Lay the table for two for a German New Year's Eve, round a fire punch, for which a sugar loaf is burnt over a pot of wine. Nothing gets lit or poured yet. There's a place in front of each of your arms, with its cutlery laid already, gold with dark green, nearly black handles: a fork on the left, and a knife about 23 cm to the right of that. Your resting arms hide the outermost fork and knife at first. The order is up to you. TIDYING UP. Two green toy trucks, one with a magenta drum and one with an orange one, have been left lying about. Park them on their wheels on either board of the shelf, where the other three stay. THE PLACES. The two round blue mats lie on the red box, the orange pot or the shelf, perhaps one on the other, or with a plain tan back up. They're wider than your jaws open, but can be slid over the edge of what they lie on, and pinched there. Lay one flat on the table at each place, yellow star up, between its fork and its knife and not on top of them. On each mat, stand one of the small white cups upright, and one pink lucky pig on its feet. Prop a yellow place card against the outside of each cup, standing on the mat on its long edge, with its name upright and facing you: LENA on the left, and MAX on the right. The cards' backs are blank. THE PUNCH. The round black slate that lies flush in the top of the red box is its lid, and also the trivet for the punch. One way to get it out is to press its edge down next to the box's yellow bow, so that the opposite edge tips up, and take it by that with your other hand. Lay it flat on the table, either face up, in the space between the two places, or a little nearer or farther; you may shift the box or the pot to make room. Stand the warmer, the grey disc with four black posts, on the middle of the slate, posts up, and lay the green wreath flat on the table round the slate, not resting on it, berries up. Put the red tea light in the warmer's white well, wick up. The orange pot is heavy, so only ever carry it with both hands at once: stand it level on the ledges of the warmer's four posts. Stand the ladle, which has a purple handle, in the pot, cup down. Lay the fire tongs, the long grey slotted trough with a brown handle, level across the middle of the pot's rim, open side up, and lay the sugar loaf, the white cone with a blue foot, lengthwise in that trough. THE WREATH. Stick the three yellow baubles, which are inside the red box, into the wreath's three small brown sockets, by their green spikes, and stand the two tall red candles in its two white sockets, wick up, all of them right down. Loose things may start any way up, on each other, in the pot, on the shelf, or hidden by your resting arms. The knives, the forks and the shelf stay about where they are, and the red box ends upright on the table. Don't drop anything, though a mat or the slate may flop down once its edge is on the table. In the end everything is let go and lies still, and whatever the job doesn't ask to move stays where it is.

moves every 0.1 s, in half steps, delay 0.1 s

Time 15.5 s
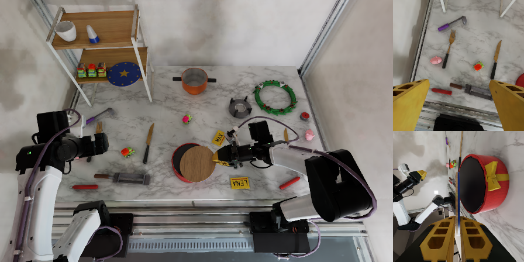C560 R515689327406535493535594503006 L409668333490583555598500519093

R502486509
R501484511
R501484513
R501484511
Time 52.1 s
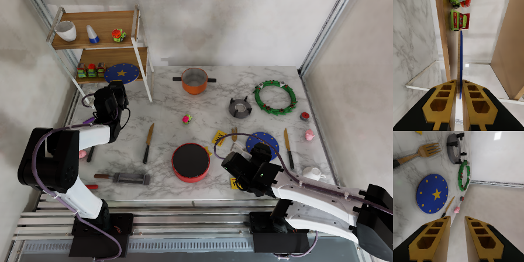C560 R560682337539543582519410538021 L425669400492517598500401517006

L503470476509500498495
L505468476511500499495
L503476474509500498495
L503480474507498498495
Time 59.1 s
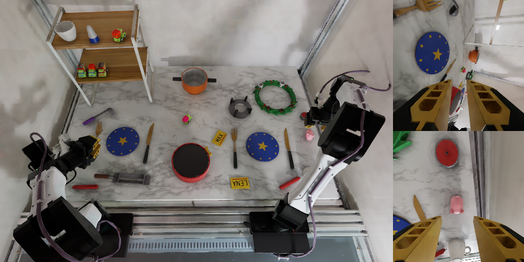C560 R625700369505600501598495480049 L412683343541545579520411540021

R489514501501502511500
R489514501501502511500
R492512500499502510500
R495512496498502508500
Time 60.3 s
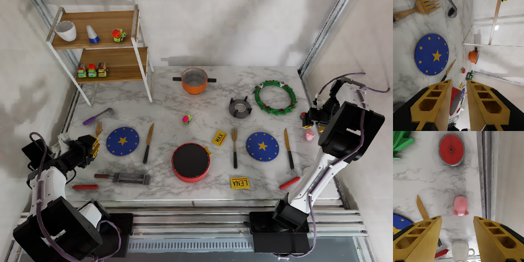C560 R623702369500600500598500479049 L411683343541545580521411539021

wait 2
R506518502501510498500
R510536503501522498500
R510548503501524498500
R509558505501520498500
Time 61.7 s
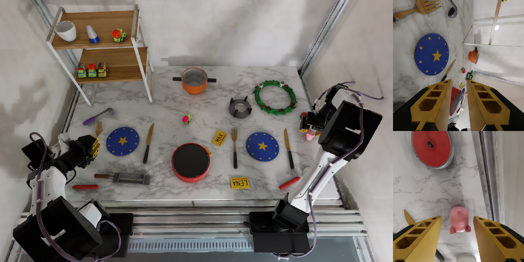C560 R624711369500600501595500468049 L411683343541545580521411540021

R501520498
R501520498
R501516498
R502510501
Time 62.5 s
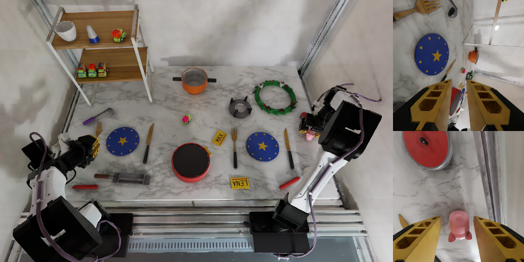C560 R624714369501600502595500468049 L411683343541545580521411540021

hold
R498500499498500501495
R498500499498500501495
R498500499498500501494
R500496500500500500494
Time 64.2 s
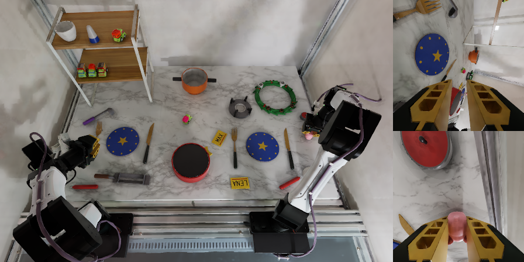C560 R624714369500600501595500468021 L411683343540545580521411540021

R500502500500500500495
R500502500500500500495
R499502498500500500507
hold
R499476498
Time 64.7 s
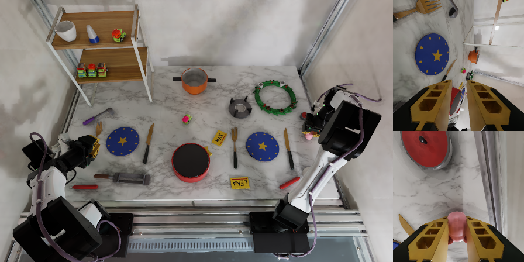C560 R624714369500600501595500468021 L411683343540545580521411540021

R499448498
R499450498
R501458502
R502470501
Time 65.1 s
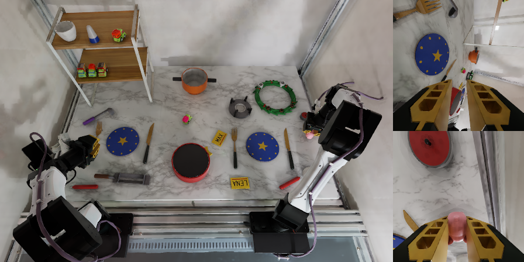C560 R624711369499600499595501468021 L411683343540545580521411540021

R501472502
R503472505505500497500
R504472507505500495500
R504472507507500496500
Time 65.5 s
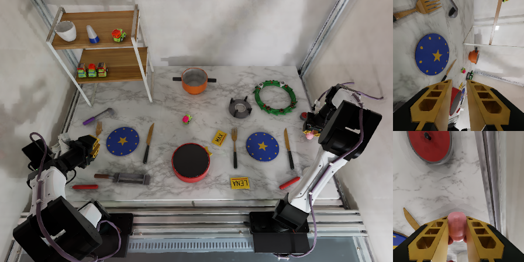C560 R623711368498600498595501468021 L411683343540545580521411540021

R504474507505500495500
R503478505505500497500
R503488503
hold
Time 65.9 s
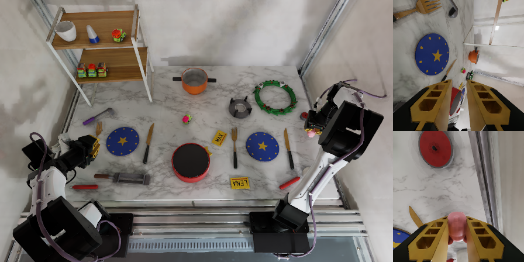C560 R624708369500600501595500468021 L411683343540545580521411540021

hold
hold
R476492506507480498500
R453480512514462496500
R426482504515444498500
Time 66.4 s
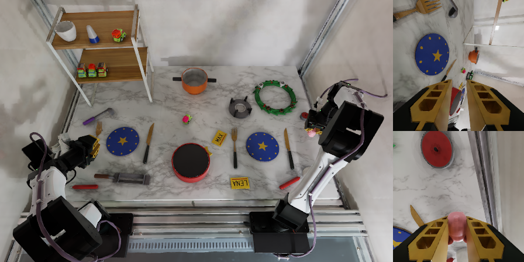C560 R623707368500600501595500469021 L411683343540545580521411540021

R407490505517432499500
R392506500515420500500
R385516496513416504500
R371514494515404504500
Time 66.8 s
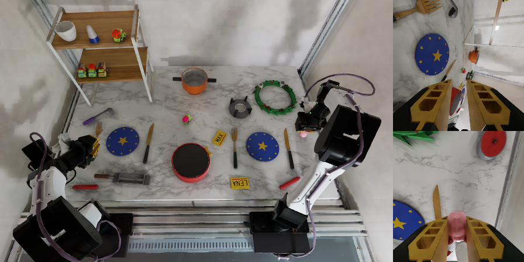C560 R610703366501600505600500500021 L411683343540545580521411540021

R358508495519396505500
R366506495519404505500
R380508499519414505500
R424524505515442504500
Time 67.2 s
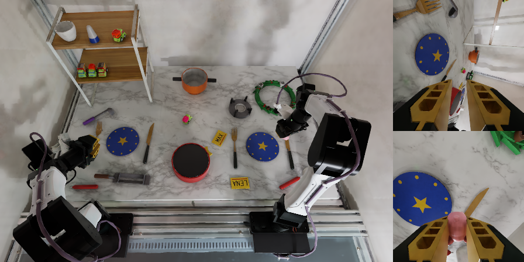C560 R589702362495600509589500545021 L411683343540545580521411540021

R458542509511466505500
R481550509507482504500
R487552511507488504500
R490556507503490505500
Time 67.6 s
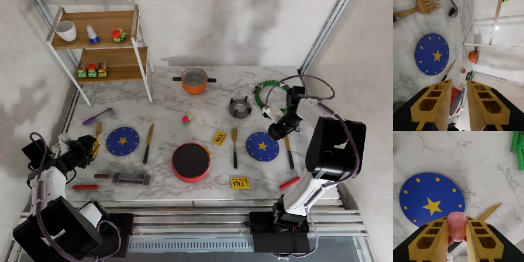C560 R583705362494599512581498559021 L411683343540545580521411540021

R489558503500492506500
R489554501498494506500
R488548499498494506500
R488540499498494506500
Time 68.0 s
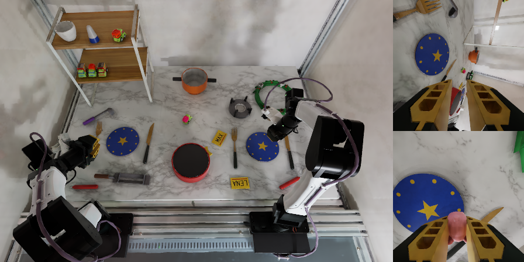C560 R583708363494599513580497560021 L411683343540545580521411540021

R488538499498494506500
R488538497496494505500
R487538494496494507500
R489532495496494505500
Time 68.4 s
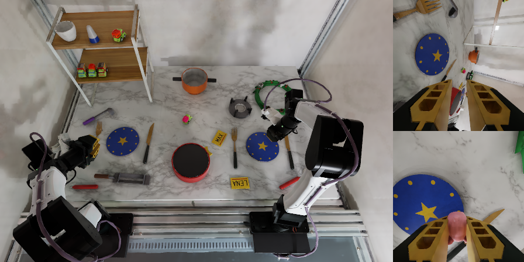C560 R583710363493599513580498561021 L411683343540545580521411540021

R492518498
R495506503
R497500503
hold
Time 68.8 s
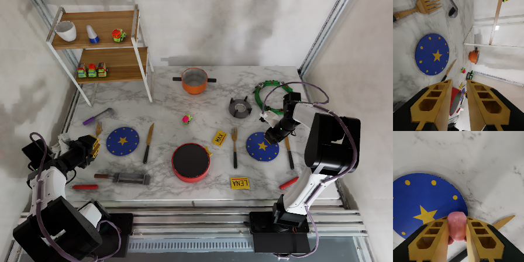C560 R582712363491599513578499562021 L411683343540545580521411540021

hold
hold
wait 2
R499500496498500499535 L478520496469482491534
R499500496498500499535 L455540491438466482534
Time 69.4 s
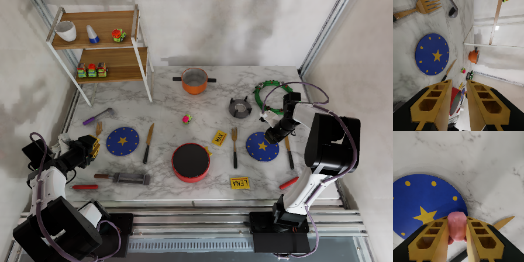C560 R582712363491599513578499562029 L411684343540546579520411541029

R501472496500500500519 L434544492411452483518
R504442495 L419536492401446489500
R507428491 L414532488396442500500
R509414492 L410538479391438504500
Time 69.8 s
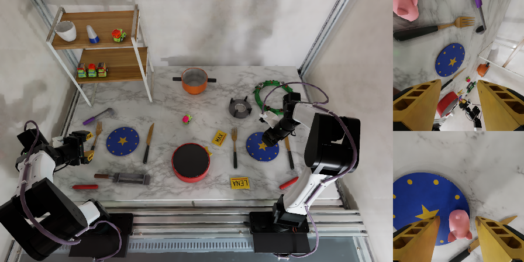C560 R581712362491599511578501562055 L402689344530571564503433574055

R511418499 L410538472394438514500
R509434498 L411534469398440521500
R507452498 L420534467411450527500
R506462500 L425534470421456529500
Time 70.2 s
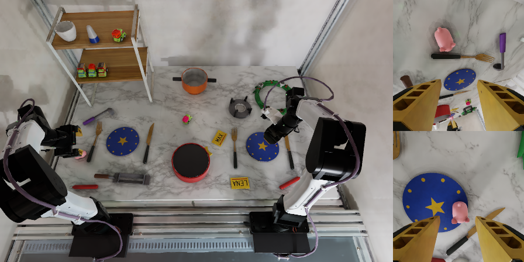C560 R581705361491599511577500563055 L388695346513595529483473595055

R508464502 L449536469442470523500
R509464507 L467534470460480516500
R509462507506502500500 L483518472476488510500
R508462509506502500500 L490504478486492506500
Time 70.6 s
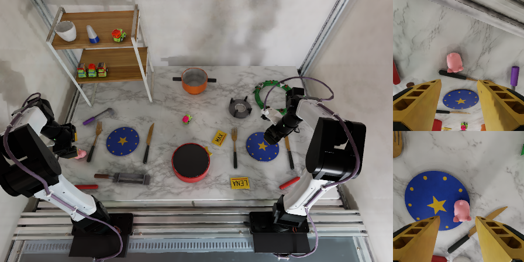C560 R581704361490599510577501563055 L381702344502600506471495596055

R509468507506502500500 L494500484488496505500
R505478504 L496500484489498503500
R502492499 L496500484489498503500
L496500484489498503500
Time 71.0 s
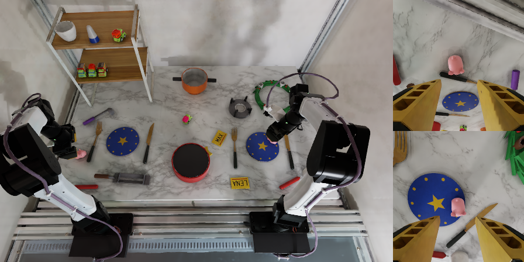C560 R582700362491599513578499563055 L381702344501600505470496595055

L498500487489498501500
L498498491493498502500
L499496498
L499494502
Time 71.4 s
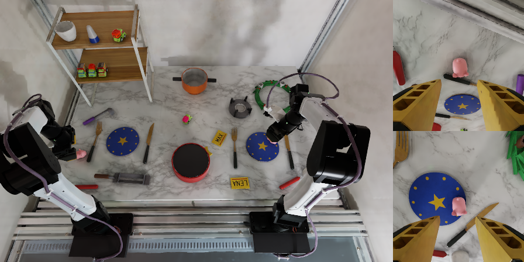C560 R582700361491599512578500563055 L380702341500600500469500595055

L499494502
L499496504
L499496502
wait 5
L497516503502488499500
L492534506502474499500
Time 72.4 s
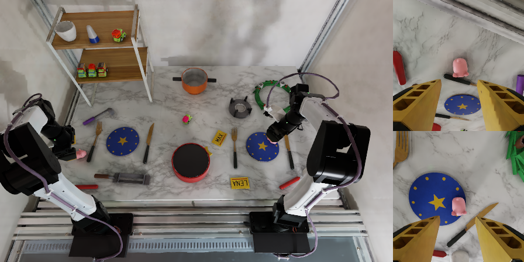C560 R582700361491599513578499563055 L380702341500600500468500595055

L490546506502472499500
L490560506502472499500
L496566501501482498500
L496564499501488498500
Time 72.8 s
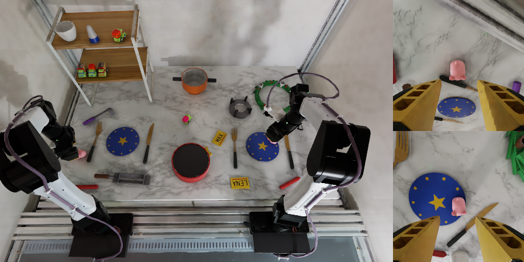C560 R582700361491599513578499563055 L380706342500600500458500591055

L496556499501494498500
L496550499
L497542497
L499534496
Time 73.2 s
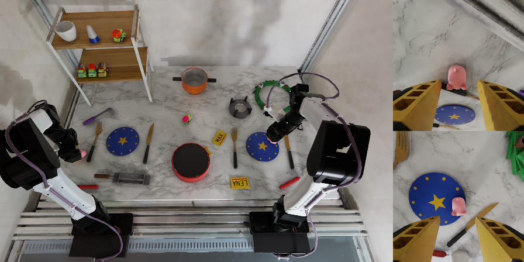C560 R582700361491599513578499563055 L380710343500600500457500590055

L500528494
L500528494
L500528492
L500528492
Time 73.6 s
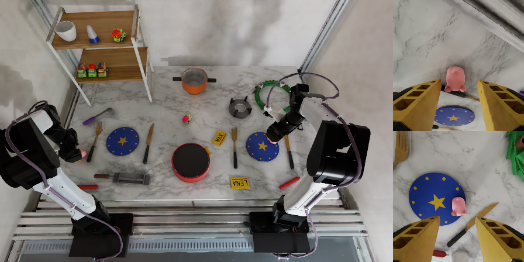C560 R582700361491599513578499563055 L380711343499600501457499590055

L500524492
L499512498
L498504501
hold
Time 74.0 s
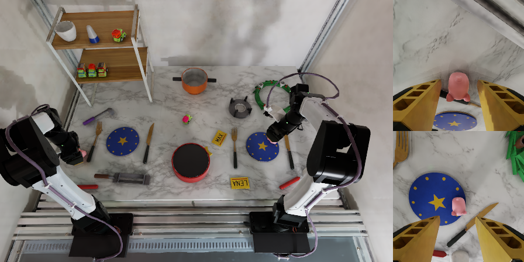C560 R582700361491599513578499563055 L380714342500600500456500590055

hold
L504500499
L504500499
L504500499
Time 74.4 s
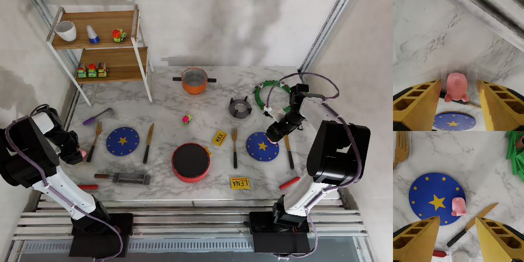C560 R582700361491599513578499563055 L379714342500600501455499589055

hold
hold
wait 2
L501500498500500500495
L501500496500500500495
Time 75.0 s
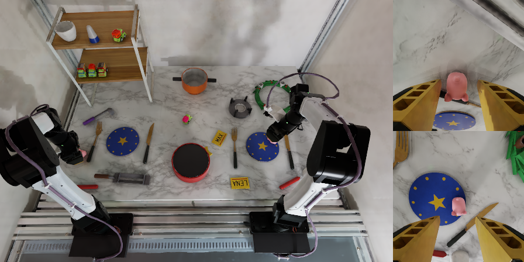C560 R582700361491599513578499563055 L379714342500600501455499589054

L501500498500500500494
L500498500500500500494
L499496502500500500494
L499496502500500500494
